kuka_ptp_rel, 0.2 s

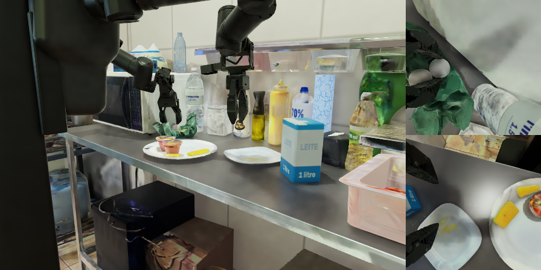R joints -100 -63 113 -125 -2 41 76, 374 -276 139, -8 -10 -99, 93 35 -11, 79. L joints -84 45 -113 -109 146 -30 71, 499 219 60, 35 25 -90, 66 -75 5, 40. Camera -396 -883 327, 69 69 -22, 71 -71 0

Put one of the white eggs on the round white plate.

R: PTP_REL {A1 -0.55, A2 -4.40, A3 -1.79, A4 1.25, A5 -2.93, A6 1.86, A7 -0.67}
R: GRIP(86.5)
L: PTP_REL {A1 -1.95, A2 -0.11, A3 -1.00, A4 -0.71, A5 1.21, A6 -0.03, A7 0.55}
L: GRIP(31.4)
